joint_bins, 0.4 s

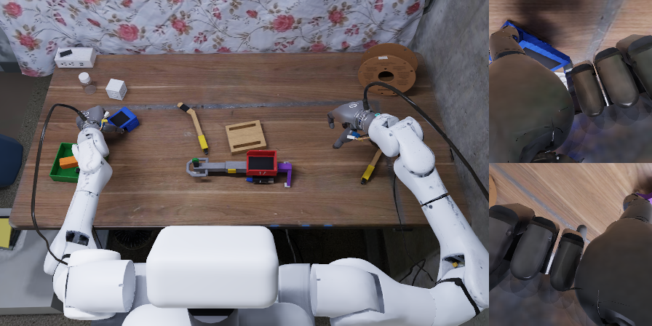R joints -64 -69 12 -122 -22 2 50, 513 -301 229, 3 -1 -100, -100 -3 -3, 56, tips -61 -129 237, -58 -197 237, -23 -145 131, -4 -146 130, 13 -153 123. L joints 41 34 12 -81 45 28 -19, 661 430 43, 18 -18 -97, 66 75 -2, 63, tips -68 138 220, -71 216 218, -29 158 121, -10 158 117, 5 162 110. Camera -166 -42 1252, 50 1 -87, 1 -100 0

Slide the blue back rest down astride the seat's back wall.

111 138 133 107 91 131 102 177 127 131 128 127 125 128 128 128 128 128 128 128 128 128 128 125 131 121 102 120 146 91 57 128 128 128 128 128 128 128 128 128 128 128 128 128 128 128
